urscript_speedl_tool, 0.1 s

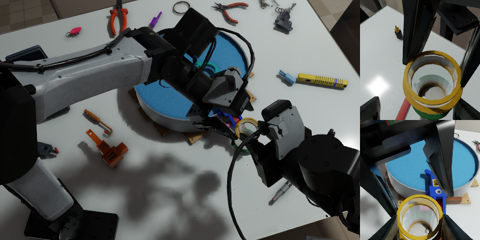R 98 543 256, -51 41 76, 83 -1 56, 39. L 75 561 293, 73 58 -35, -52 13 -85, 65. Camera 737, -6 88 47, 100 7 0

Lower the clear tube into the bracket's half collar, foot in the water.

speedl(in_tool([-0.021, -0.001, 0.007, -0.04, -0.10, -0.05]), a=5) # right
rq_move(184) # right
speedl(in_tool([-0.004, -0.003, 0.007, 0.00, 0.00, 0.00]), a=5) # left
rq_move(85) # left
